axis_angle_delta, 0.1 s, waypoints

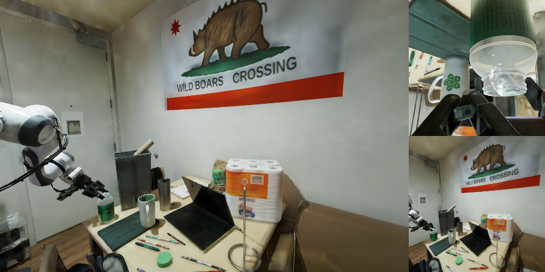R 513 392 154, 59 -49 -64, 64 76 0, 54. Camera 233 -629 599, 74 66 -12, 66 -75 -2

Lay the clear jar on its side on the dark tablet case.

position: -0.3 -2.3 3.1; rotation: 0.62 0.64 -0.45 8.9; gripper: 1.4
